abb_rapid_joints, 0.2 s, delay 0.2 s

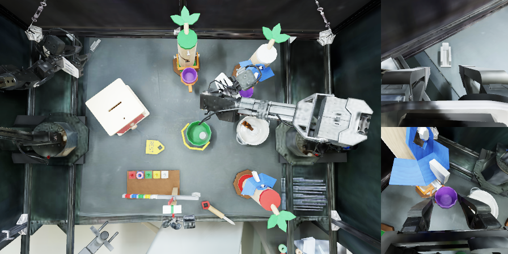R joints -16 20 12 -28 100 140, 174 -223 107, 28 -73 -63, -88 -45 14, 57. L joints 98 6 62 56 -43 -21, 341 389 35, 67 -49 -56, -59 -81 0, 40. Camera 2 -3 852, 6 -3 -100, 0 -100 3
T_ROB_R: MoveAbsJ [-16.4,20.5,12.2,-27.9,100.1,139.8], vmax, fine, tool0;
T_ROB_R: g_MoveTo 57.1;
T_ROB_L: MoveAbsJ [97.5,5.9,62.3,56.5,-43.3,-20.7], vmax, fine, tool0;
T_ROB_L: g_MoveTo 39.5;

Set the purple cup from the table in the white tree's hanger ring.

T_ROB_R: MoveAbsJ [-17.1,20.8,13.0,-28.5,99.8,139.3], vmax, fine, tool0;
T_ROB_R: g_MoveTo 42.9;
T_ROB_L: g_MoveTo 39.8;
